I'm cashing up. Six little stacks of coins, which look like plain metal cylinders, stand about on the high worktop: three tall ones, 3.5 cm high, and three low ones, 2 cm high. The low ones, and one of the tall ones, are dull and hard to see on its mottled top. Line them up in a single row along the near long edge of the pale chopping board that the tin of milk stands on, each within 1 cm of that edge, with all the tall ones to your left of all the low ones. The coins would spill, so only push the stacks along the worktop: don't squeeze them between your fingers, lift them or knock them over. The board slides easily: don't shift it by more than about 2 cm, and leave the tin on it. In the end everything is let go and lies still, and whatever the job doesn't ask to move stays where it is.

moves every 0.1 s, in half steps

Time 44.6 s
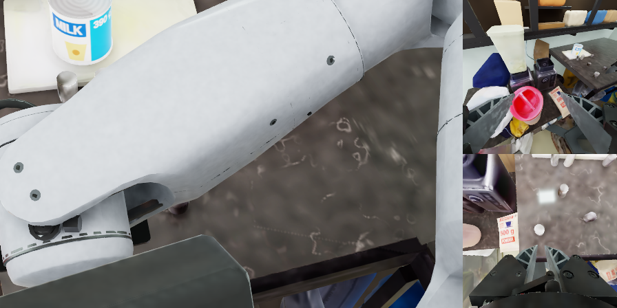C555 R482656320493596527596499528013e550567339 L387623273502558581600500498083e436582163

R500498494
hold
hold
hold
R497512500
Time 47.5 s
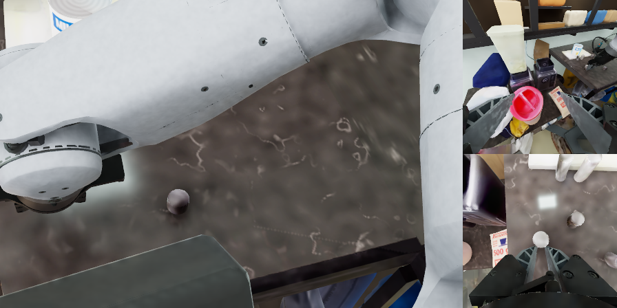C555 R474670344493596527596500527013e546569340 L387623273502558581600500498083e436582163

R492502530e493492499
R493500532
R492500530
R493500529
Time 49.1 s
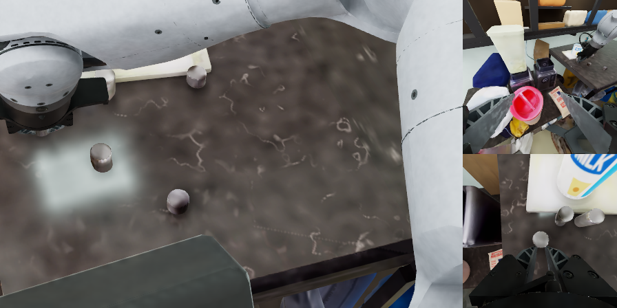C555 R468670367493596527596500526013e541570339 L387623273502558581600500498083e436582163

R489500528
R489500528
R489500528
R493500520
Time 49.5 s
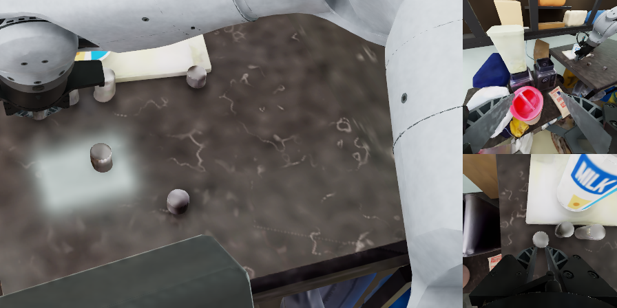C555 R467670373493596527596500526013e539571339 L387623273502558581600500498083e436582163

R493500517
R491502519
R492500515
R495500509
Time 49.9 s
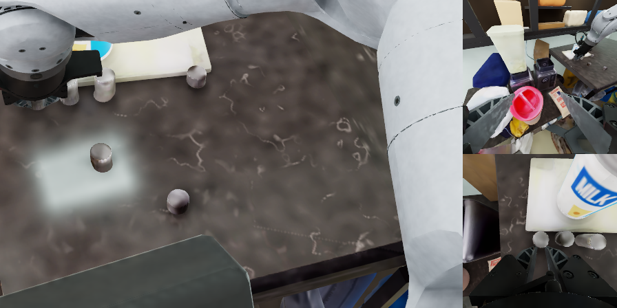C555 R466670376493596527597500526013e538571339 L387623273502558581600500498083e436582163

R498496499
R501490490
R504448477
R508408470
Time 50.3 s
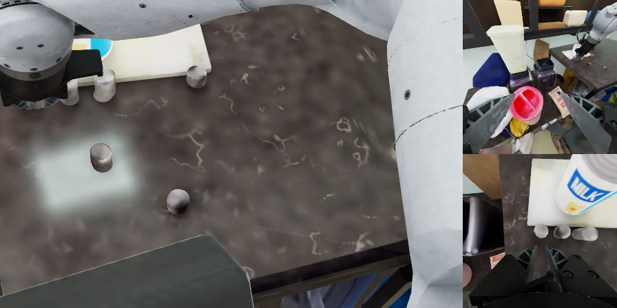C555 R467664372494596526596499527013e540569339 L387623273502558581600500498083e436582163

R502428486
R502472501
R503498503
hold
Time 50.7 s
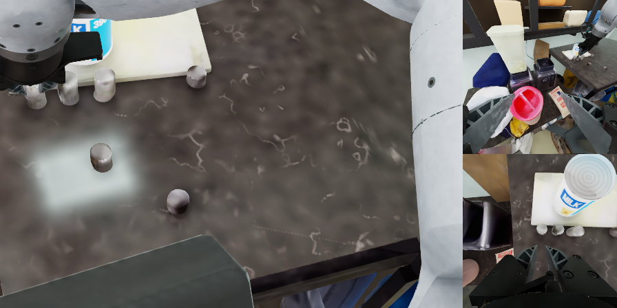C555 R467658371492596527596500527013e542564339 L387623273502558581600500498083e436582163

hold
R504502498e503502500
R508504491500508500500e509504502
R516508482500516503500e517510502
R522510469500522506500e526512504
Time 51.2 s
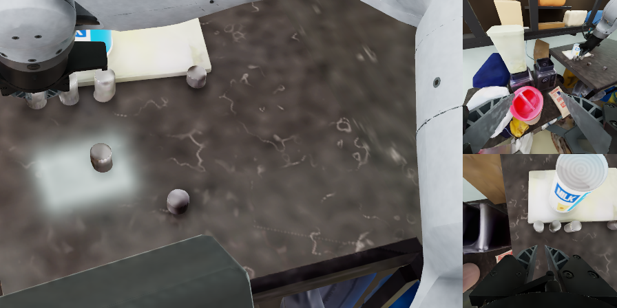C555 R469658369494596529598501518013e545565339 L387623273502558581600500498083e436582163

R532510461500526506500e533516502
R537508452499530504500e536518502
R541506448499532504500e536518502
R540506445496530505500e537518501
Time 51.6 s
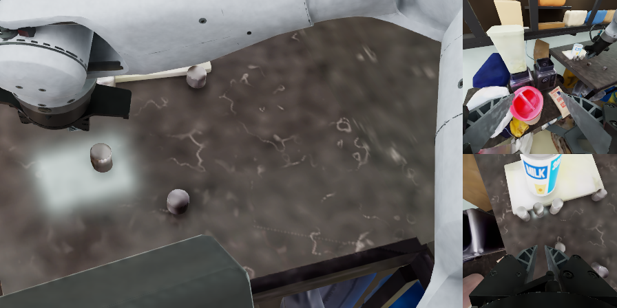C555 R477660360497595530600504496013e551568339 L387623273502558581600500498083e436582163

R542504446496528505500e535518499
R539500452497526503500e531514498
R530500460497520500500e523512499
R517500475497512500500e514508499
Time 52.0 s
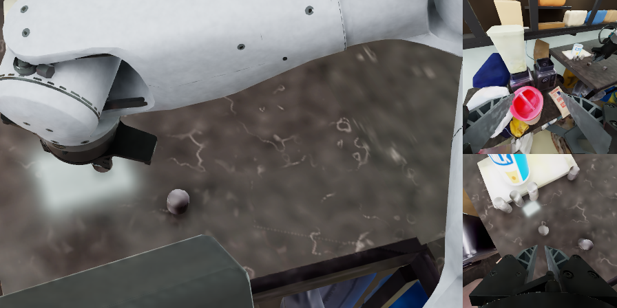C555 R484660351501596529598505479013e556571339 L387623273502558581600500498083e436582163

R505500491e508504499
hold
hold
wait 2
R502512501
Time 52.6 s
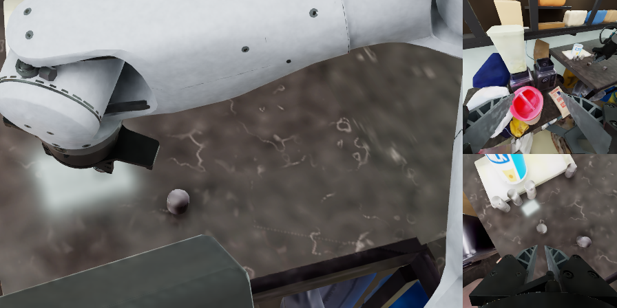C555 R484660350501596528597505478013e557572339 L387623273502558581600500498083e436582163

R502524504
R502530504
R502532507
R502530510
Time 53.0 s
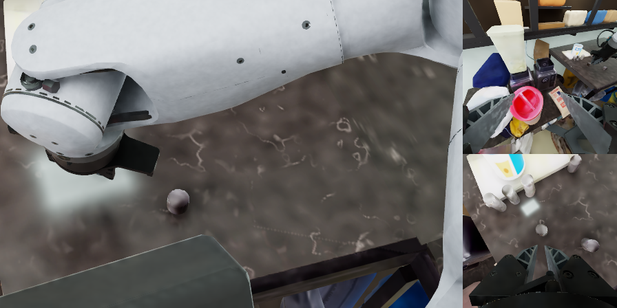C555 R484665352501596528597505477013e556574340 L387623273502558581600500498083e436582163

R503530508
R504524514
R506518521e497496500
R506514524e500494500
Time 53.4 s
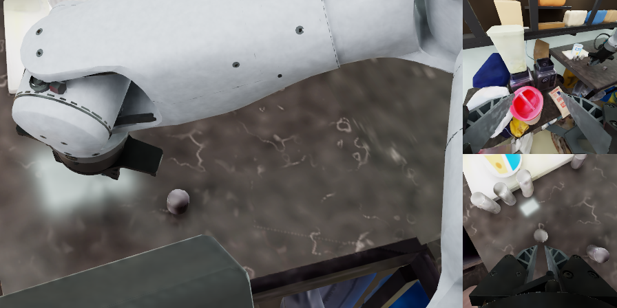C555 R485670355501596528597505477013e556576340 L387623273502558581600500498083e436582163

R506506527502510501500
R505502528502518501500
R505500531500522503500
R506500529500516503500
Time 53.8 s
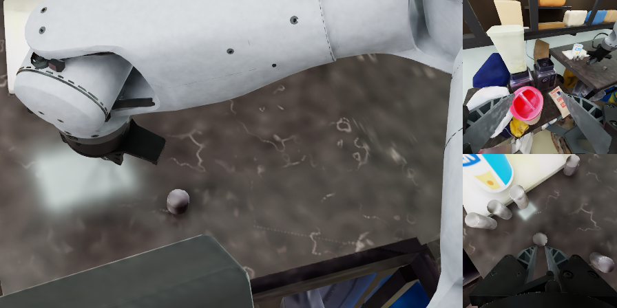C555 R487670361503596528594507466013e556576340 L387623273502558581600500498083e436582163

R509500526502512501500
R510500528502510501500
R510500528
R510500528500498500500
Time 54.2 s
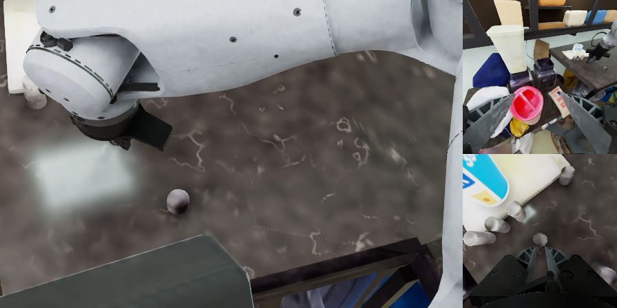C555 R489670366504596528592507462013e557576340 L387623273502558581600500498083e436582163

R512500529
R513500530500490500500
R515500529501484498500
R516500530501482498500
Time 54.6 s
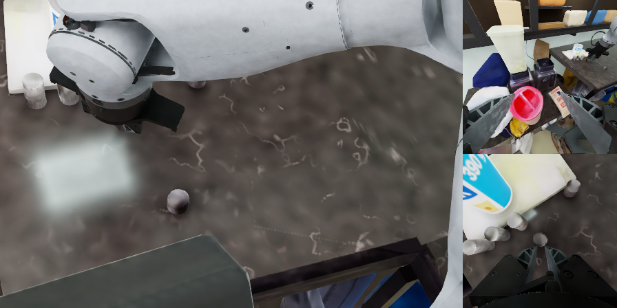C555 R491670371502596528595506471013e560576339 L387623273502558581600500498083e436582163

R513500530500476497500
R515500532500470497500
R510500522501480498500
R510500519500478497500
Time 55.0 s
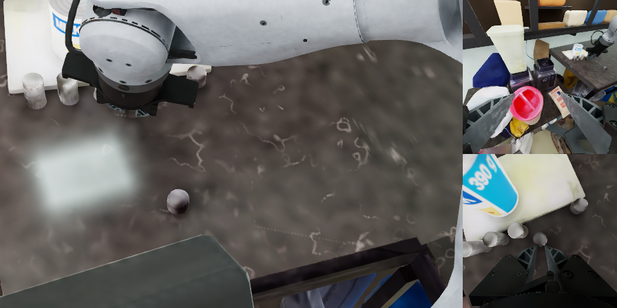C555 R493670376499596528599504489013e562574339 L387623273502558581600500498083e436582163

R506500521498466496500e498474499
R509498526501466496500e496468499
R507494528504464495500
R503496524502464494500
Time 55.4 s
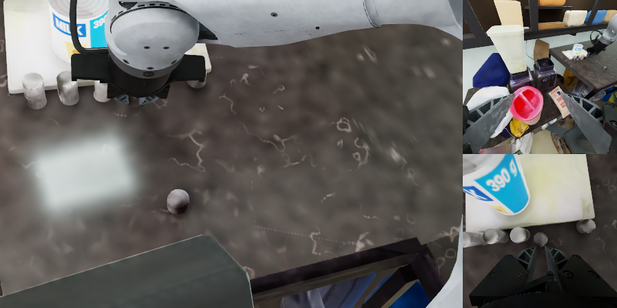C555 R494670380494596527599501516013e562570338 L387623273502558581600500498083e436582163

R503500524501466496500
R501500517501476498500e484476500
R502500510501486498500e482472500
R502492501503492497500
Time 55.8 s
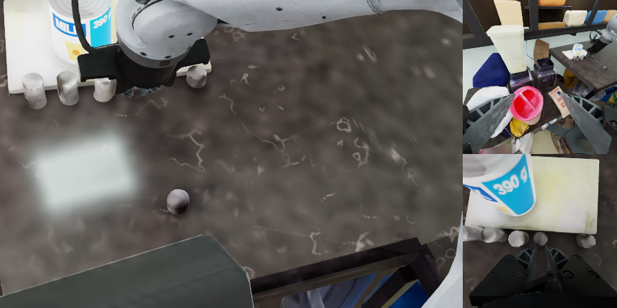C555 R494670383492596526595500530013e561566338 L387623273502558581600500498083e436582163

R502488491
R507448477
R512410471
R505430486e523460483
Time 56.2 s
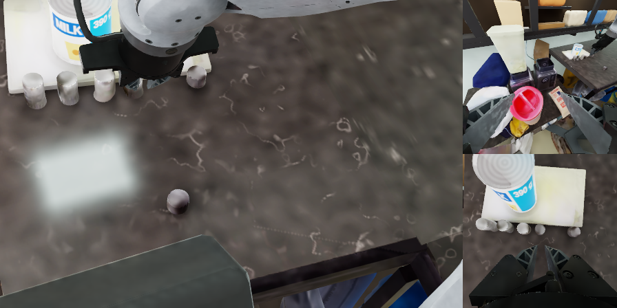C555 R496659379492596526595499531013e565561336 L387623273502558581600500498083e436582163

R498472499
hold
hold
hold
R501504490e500500500
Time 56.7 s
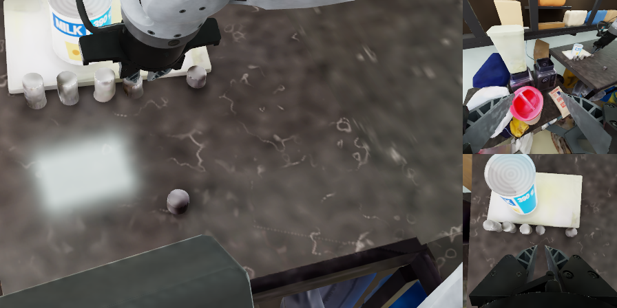C555 R496658378492596527595499531013e566559335 L387623273502558581600500498083e436582163

R510508471500504500500e511500496
R521512443500508500500e528502493
R532514416500510500500e540506488
R539512393500512500500e549506484
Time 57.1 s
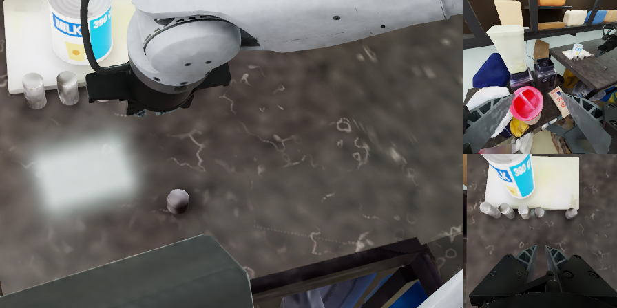C555 R500660365493596528597499525013e571560333 L387623273502558581600500498083e436582163

R542508380499514502500e551508481
R541502378497512503500e550510480
R538496387497510503500e544510480
R531494410496510502500e534508485
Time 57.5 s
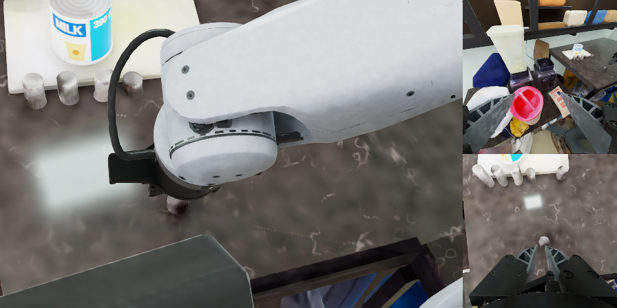C555 R508660342495596528599501516013e580561329 L387623273502558581600500498083e436582163

R521496443497506500500e521506489
R507498477e510502495
R501498496
hold
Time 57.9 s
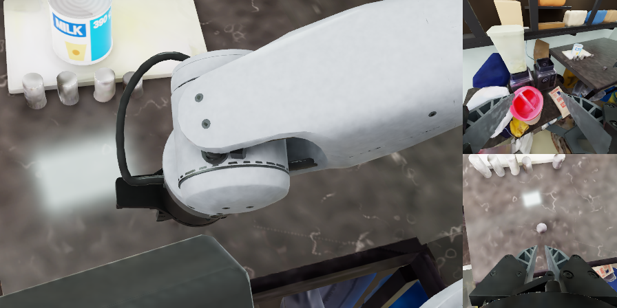C555 R509660337495596527599501514013e582562329 L387623273502558581600500498083e436582163

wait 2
R500510503
R500522506
R502530504
R502532507
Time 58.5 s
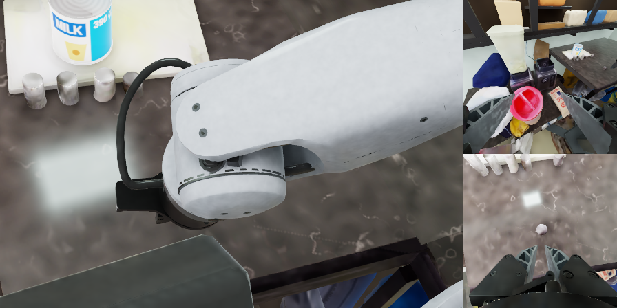C555 R509664338495596528599501514013e581564330 L387623273502558581600500498083e436582163

R501532508
R501530508
R500524516
R499518523
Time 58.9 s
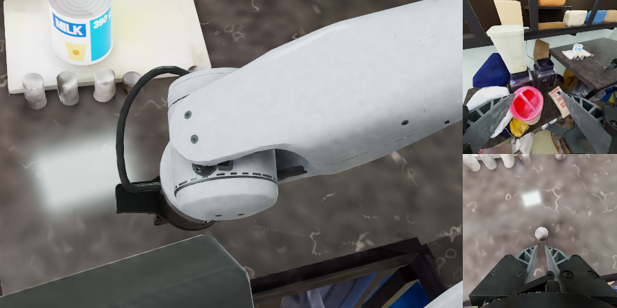C555 R509669341495596527599501514013e579565331 L387623273502558581600500498083e436582163

R499514526
R499508526
R497504527
R496502529
